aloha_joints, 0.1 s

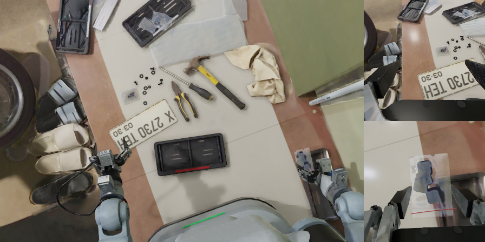R joints -131 66 56 105 37 -20 -15, 83 -446 105, 46 2 -89, -17 -98 -11, 66. L joints 92 -71 -27 -115 -17 29 -5, 425 217 223, 81 -11 -58, -13 -99 0, 101. Camera 279 -23 1435, 10 -2 -99, -35 -94 -1
[1.602, -1.237, -0.463, -2.016, -0.300, 0.505, -0.083, 1.00, -2.281, 1.154, 0.978, 1.828, 0.649, -0.347, -0.259, 0.65]

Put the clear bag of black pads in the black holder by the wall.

[1.602, -1.237, -0.463, -2.016, -0.300, 0.505, -0.083, 1.00, -2.402, 1.162, 1.082, 1.828, 0.586, -0.358, -0.327, 0.58]
